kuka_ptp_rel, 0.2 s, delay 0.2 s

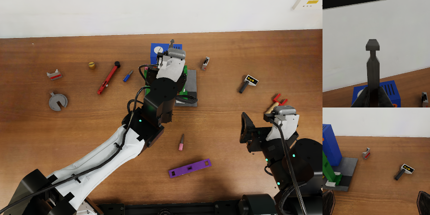R joints 0 26 35 -29 -1 0, 247 -241 265, 93 2 -36, 2 -100 0, 79. L joints -43 92 60 27 -33 5, 419 -6 300, 98 -16 -8, -17 -98 -13, 11. Camera 70 30 787, 37 -2 -93, -3 -100 1

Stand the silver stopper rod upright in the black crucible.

R: GRIP(78.4)
L: PTP_REL {A1 -0.02, A2 1.31, A3 -1.26, A4 3.44, A5 -0.68, A6 -0.22}
L: GRIP(0.0)
